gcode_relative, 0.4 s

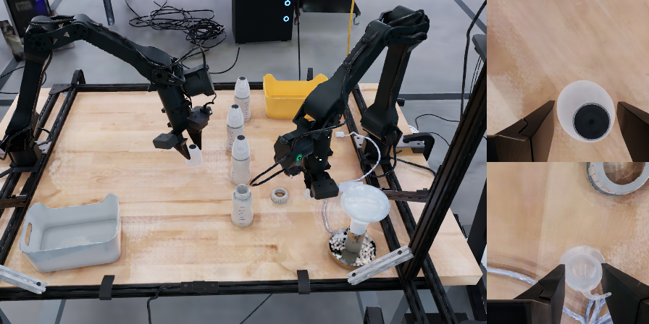R -134 -268 38, 0 -2 -100, 98 22 0, 23. L 2 26 50, -20 -27 -94, -83 55 2, 40. Camera -873 -73 813, 74 -3 -68, -3 -100 1

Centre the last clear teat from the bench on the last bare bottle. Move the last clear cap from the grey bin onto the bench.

T1 G91 G1 X0.0 Y0.0 Z0.0 A0.0 B0.0 C0.0 S14.9
T2 G91 G1 X-0.8 Y1.0 Z-10.8 A0.0 B0.0 C0.0 S0.0
